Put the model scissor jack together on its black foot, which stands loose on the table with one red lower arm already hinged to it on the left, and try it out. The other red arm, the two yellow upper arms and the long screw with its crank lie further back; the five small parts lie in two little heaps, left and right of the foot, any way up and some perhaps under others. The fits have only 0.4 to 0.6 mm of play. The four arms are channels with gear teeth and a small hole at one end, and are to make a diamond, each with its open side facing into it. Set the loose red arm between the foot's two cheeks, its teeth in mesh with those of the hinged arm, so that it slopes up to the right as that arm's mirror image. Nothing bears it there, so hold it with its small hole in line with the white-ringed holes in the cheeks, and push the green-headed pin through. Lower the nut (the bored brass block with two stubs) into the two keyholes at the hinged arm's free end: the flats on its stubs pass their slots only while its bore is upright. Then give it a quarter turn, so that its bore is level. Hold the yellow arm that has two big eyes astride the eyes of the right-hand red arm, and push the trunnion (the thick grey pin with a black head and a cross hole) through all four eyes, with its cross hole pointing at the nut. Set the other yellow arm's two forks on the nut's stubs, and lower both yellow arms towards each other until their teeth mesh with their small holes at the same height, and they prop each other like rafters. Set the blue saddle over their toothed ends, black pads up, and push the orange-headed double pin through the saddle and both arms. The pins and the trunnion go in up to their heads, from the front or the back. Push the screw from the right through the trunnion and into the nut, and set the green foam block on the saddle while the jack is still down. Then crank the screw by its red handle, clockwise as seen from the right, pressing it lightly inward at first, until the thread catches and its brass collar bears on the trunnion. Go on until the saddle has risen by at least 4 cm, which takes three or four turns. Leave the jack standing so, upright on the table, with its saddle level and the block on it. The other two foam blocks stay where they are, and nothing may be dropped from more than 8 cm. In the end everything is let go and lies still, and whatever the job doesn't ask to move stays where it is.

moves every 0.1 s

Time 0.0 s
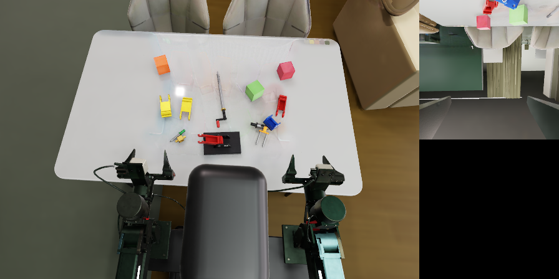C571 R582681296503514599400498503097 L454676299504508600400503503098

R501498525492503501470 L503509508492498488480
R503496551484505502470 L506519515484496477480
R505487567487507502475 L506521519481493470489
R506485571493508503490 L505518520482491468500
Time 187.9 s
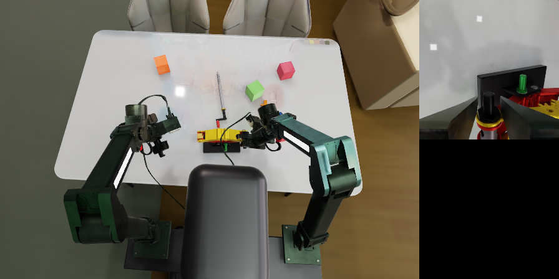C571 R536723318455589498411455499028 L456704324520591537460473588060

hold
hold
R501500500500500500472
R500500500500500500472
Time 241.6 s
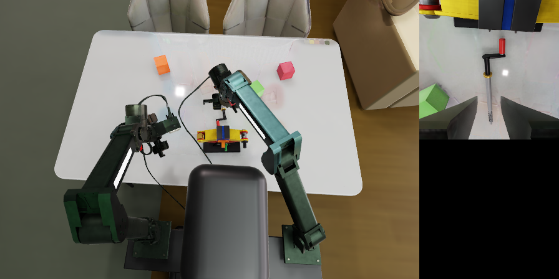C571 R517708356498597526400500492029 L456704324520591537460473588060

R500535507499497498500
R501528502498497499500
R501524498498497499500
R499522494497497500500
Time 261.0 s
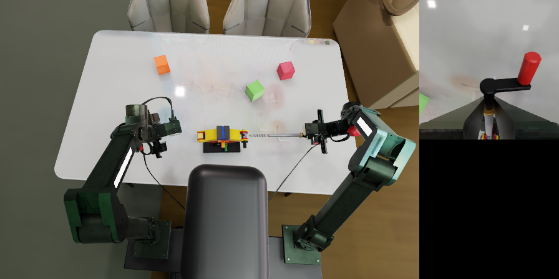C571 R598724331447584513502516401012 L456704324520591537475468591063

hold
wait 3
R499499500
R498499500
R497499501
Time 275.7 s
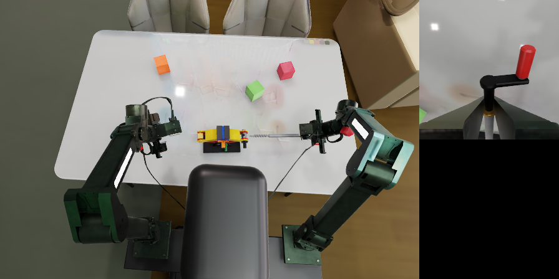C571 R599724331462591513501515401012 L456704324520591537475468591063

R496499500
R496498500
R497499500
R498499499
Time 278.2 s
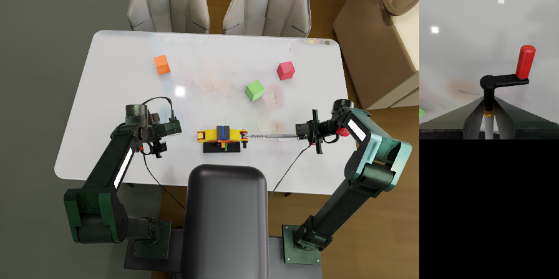C571 R595724330464592513501515401012 L456704324520591537475468591063

R490502503
R490502503
R491501503
R491500501
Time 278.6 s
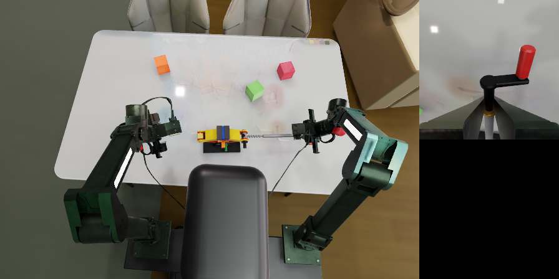C571 R593724331465593513502515401012 L456704324520591537475468591063

R490498499
R488497499
R486497499
R484499501
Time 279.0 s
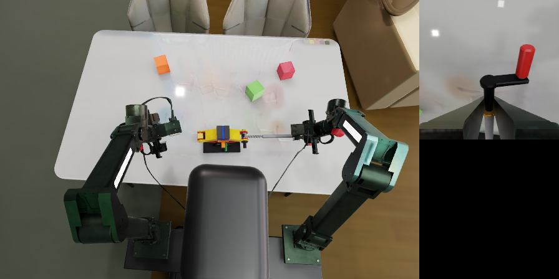C571 R593724330467593514501515401012 L456704324520591537475468591063

R482500502500499504490
R480500503500499505490
R480499502500499506490
R480499501500499507490
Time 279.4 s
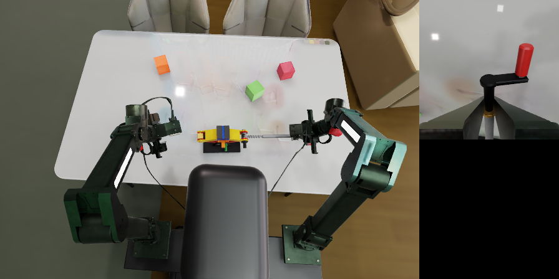C571 R592724330470595513501514401012 L456704324520591537475468591063

R480498501501499507490
R480498502501499507490
R480497502501498508490
R480497502500498508490
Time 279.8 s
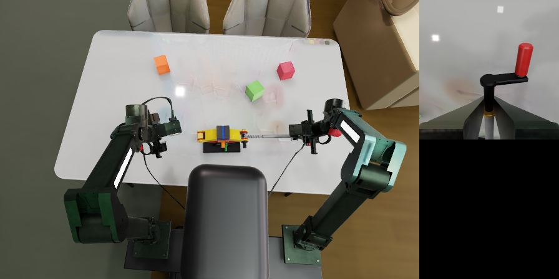C571 R592725330471595514501514401012 L456704324520591537475468591063

R481497502500498508490
R481497502501498508490
R481497501501499508490
R481497501501499508490
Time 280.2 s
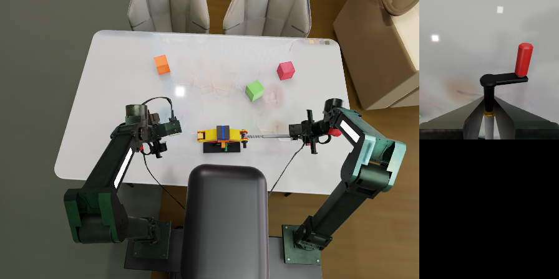C571 R592725330471595513501514401012 L456704324520591537475468591063

R481497501501498508490
R481496502501498508490
R481496502501498508490
R488497501501499507490
R495497501500499505490
R494497501500499505490
R500498501501499504490
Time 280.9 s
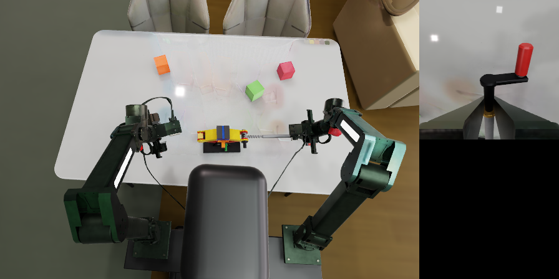C571 R592724330471595513501514401012 L456704324520591537475468591063

R504499501501500503490
R507499501
R506499501
R508499501501500500490
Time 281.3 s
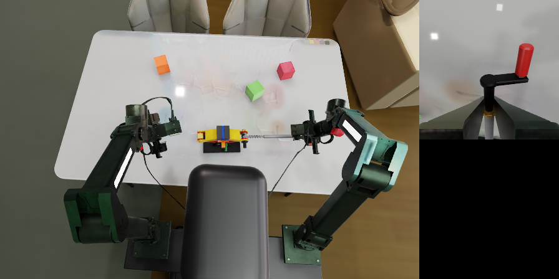C571 R594724330469594513501514401012 L456704324520591537475468591063

R508499501
R511500501500500499490
R512500501500500498490
R511501500
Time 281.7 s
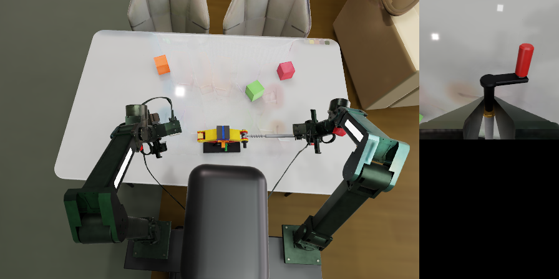C571 R596724330470594513501514401012 L456704324520591537475468591063

R509501500
R508502499
R506502500
R506502499
R506502499
R506502499
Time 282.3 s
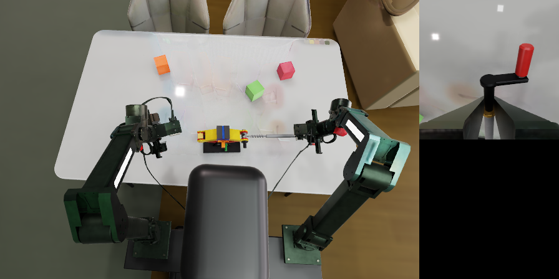C571 R597724330470594513501514401012 L456704324520591537475468591063

R506502500
R504501500
R502500500
hold
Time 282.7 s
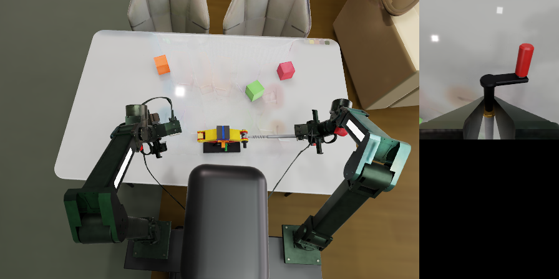C571 R598725330471595513501514401012 L456704324520591537475468591063

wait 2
R500498502500499504490
R501497503500498508490
R499498502500499508490
R497499499499499505490
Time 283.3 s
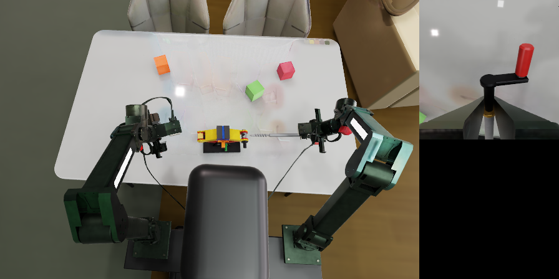C571 R599724331466593513501514401012 L456704324520591537475468591063

R495500499
R496500500
R496500500
R496500500
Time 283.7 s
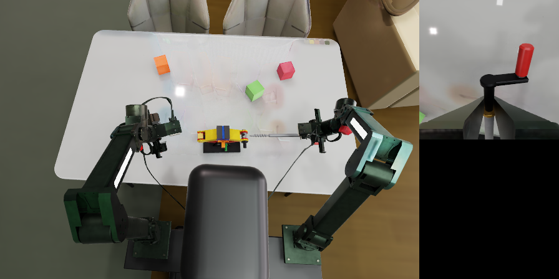C571 R598724331465593512502514401012 L456704324520591537475468591063

R497500500
R498500500
hold
hold
R499500500500501498490
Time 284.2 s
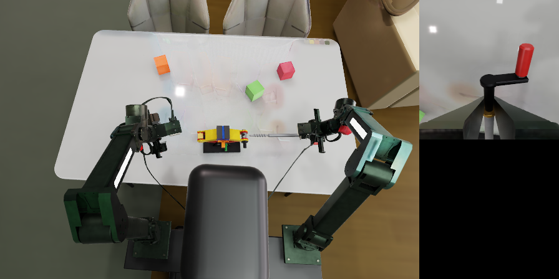C571 R598724331464593512502514401012 L456704324520591537475468591063

R499499500500501495490
R501500500500501495490
R502499501501501497490
R503500500
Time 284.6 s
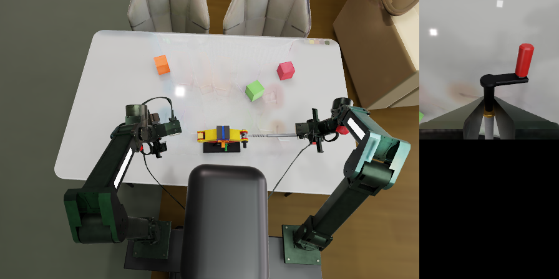C571 R597724331467593512502514401012 L456704324520591537475468591063

R504500499
R504499500
R503499500
hold
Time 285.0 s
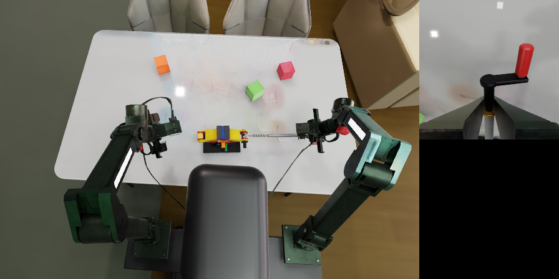C571 R598724331468594513502514401012 L456704324520591537475468591063

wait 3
R499500500
R498500500
R497500500
R496500500
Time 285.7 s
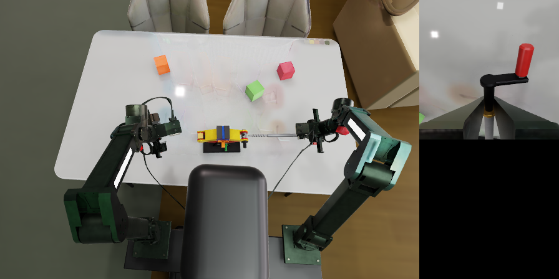C571 R597724331468594513501514401012 L456704324520591537475468591063

R494499498
R493497497
R492498499
R491501502
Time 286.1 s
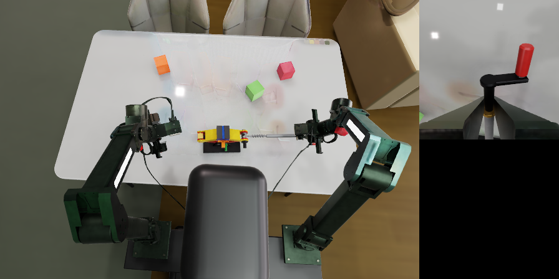C571 R596723330469594513501514401012 L456704324520591537475468591063

R489503504
R486504505
R485503502
R487500500
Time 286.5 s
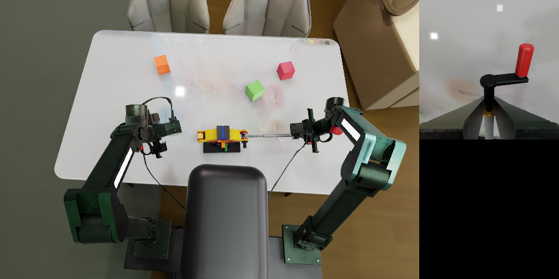C571 R593724331470595513502514401012 L456704324520591537475468591063

R488498499
R488496498
R486496498
R487497499500499503490
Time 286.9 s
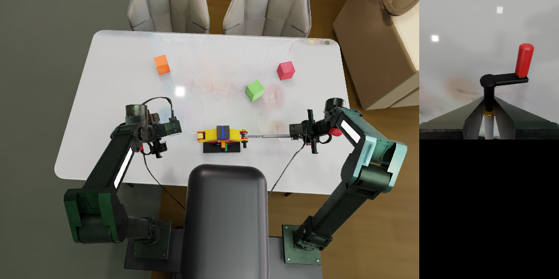C571 R592723330472595513501514401012 L456704324520591537475468591063

R484499501500499504490
R482500502500499504490
R479501503500499505490
R480500503500499506490
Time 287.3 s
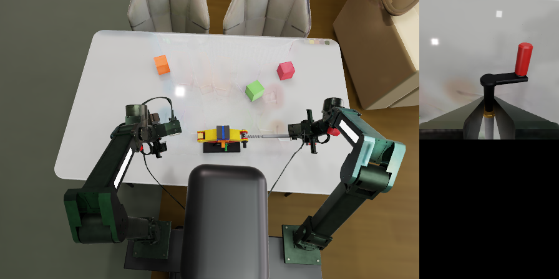C571 R592724330474596513501514401012 L456704324520591537475468591063

R480499502501499507490
R480499502501499508490
R480499502500499508490
R480498502500498508490
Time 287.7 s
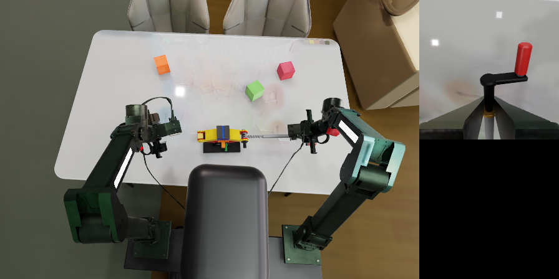C571 R592724330475596513501514401012 L456704324520591537475468591063

R480498502500498508490
R480498502501499508490
R480498502501499508490
R480498502501498508490
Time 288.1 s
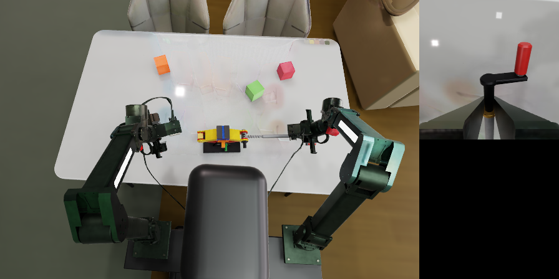C571 R592724330475596513501514401012 L456704324520591537475468591063

R480497502501498508490
R480497502500498508490
R480497502500498508490
R480497501501498508490
R480498501501499509490
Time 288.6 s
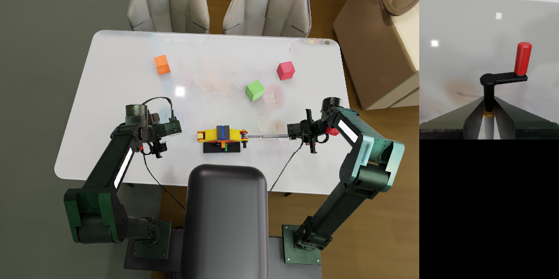C571 R592724330476596513501513401012 L456704324520591537475468591063

R480498501501499509490
R480497501501498509490
R480497501501498509490
R487497501500499507490
R494497501500499506490
R494497501500499506490
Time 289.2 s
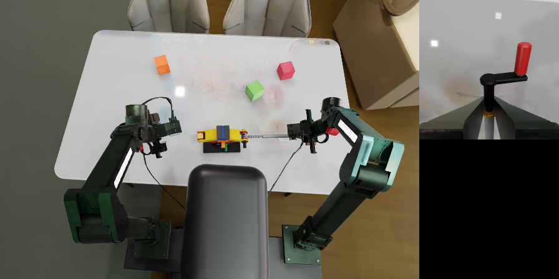C571 R592724330476596512501513401012 L456704324520591537475468591063

R500498501501499504490
R504498501501499503490
R507498501
R507498501
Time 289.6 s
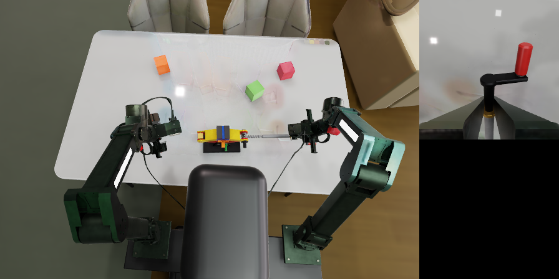C571 R592724330473596512502513401012 L456704324520591537475468591063

R509499501501500500490
R512499501500501498490
R515499501500501497490
R518500500500501496490
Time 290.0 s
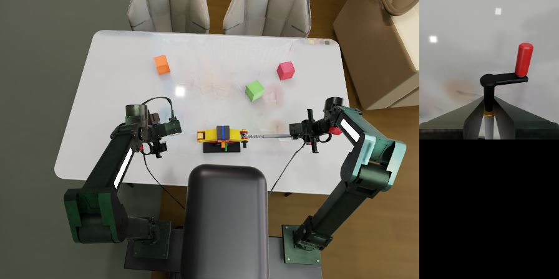C571 R593724330472595512502513401012 L456704324520591537475468591063

R518501500501501496490
R516501501500501496490
R513501501500500496490
R511501500500500496490
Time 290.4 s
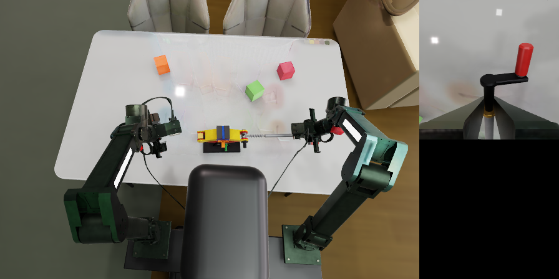C571 R595723331473595513501513401012 L456704324520591537475468591063

R511502499500500496490
R511502499500500496490
R511502499500500496490
R510501499500500497490
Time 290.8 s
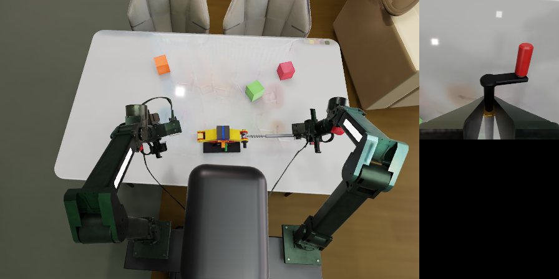C571 R596724331474596513502514401012 L456704324520591537475468591063

R507501500
R503501500
hold
hold
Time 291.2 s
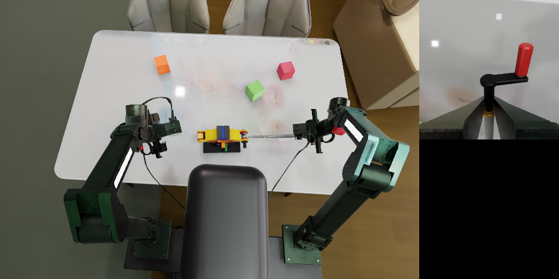C571 R597724331476596513502514401012 L456704324520591537475468591063

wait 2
R489502509500503500490
R477504519501506500490
R468506525502508501490
R477504519502507501490
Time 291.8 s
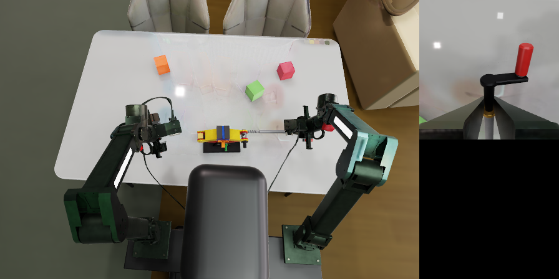C571 R589726336476596514497514401012 L456704324520591537475468591063

R480504519502507501490
R477504522502508501490
R471505525502508501490
R477503519502507501490
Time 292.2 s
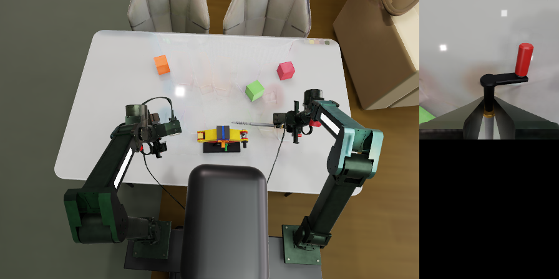C571 R580728343476596518490516402012 L456704324520591537475468591063

R483502516501507501490
R487503515501507501490
R486502514501505501490
R487502512501504500490
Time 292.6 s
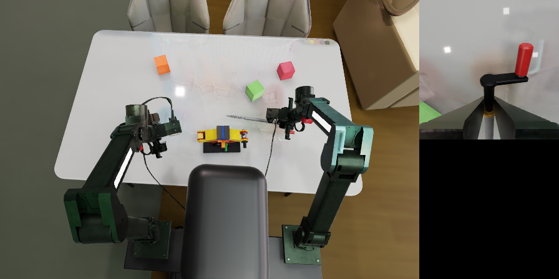C571 R575729348477595520484516403012 L456704324520591537475468591063

R490501510502504500490
R493501509502504500490
R494501508501503500490
R494501507
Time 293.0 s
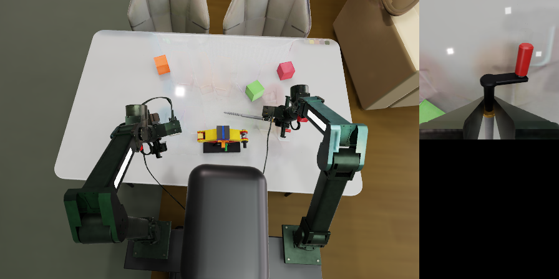C571 R572730350478595521481517403012 L456704324520591537475468591063

R494500507501502501490
R493500506
R494500506
R497500505
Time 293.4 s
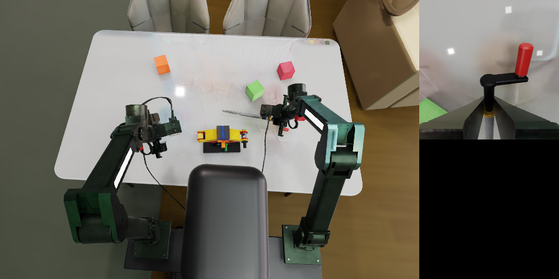C571 R570730352478595521480517404012 L456704324520591537475468591063

R499499503
R499499502
R499499502
R499499502
R499499502
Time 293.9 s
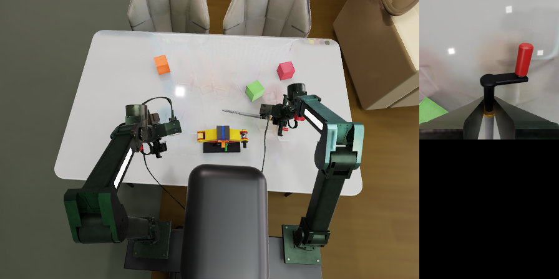C571 R570730352478595522479517404012 L456704324520591537475468591063

hold
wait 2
R499506500496501501490
R500510500493501501490
R500513497491501501490
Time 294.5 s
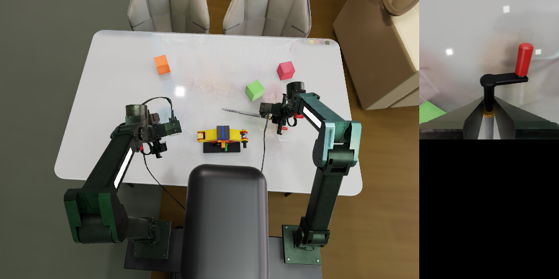C571 R570732353477596518478514403012 L456704324520591537475468591063

R500509494493500501490
R500507495494500501490
R501507497494500501490
R501509496493501501490
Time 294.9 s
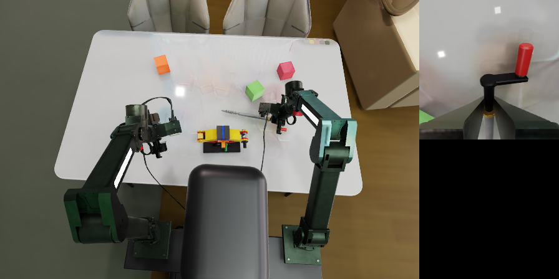C571 R570735353477596512478507403012 L456704324520591537475468591063

R501509495492501501490
R501509495493500502490
R501506495495500501490
R501503495497500501490
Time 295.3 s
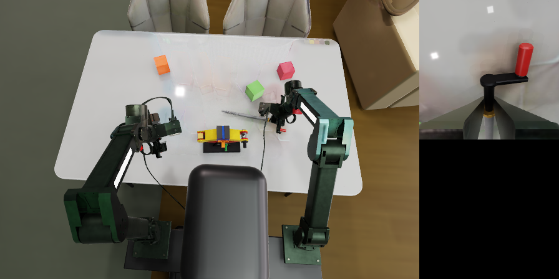C571 R570737353475597508477502403012 L456704324520591537475468591063

R501501496
R501501497
R501501497
R501501497
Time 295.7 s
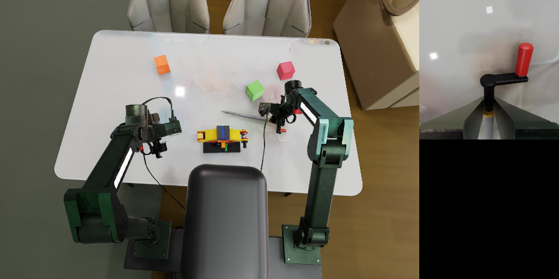C571 R570737353475597507477501403012 L456704324520591537475468591063

R501501497
R501501498
R501501498
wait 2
R500501499500500499518
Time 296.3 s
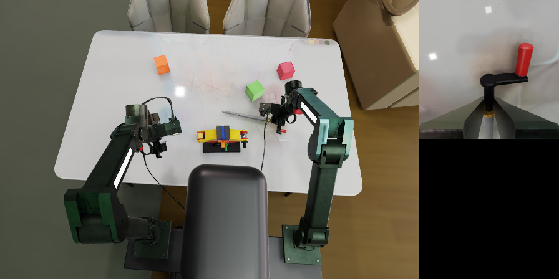C571 R570737352475597506477500403013 L456704324520591537475468591063

R500501499500500499518
R500500500500500499515
hold
hold
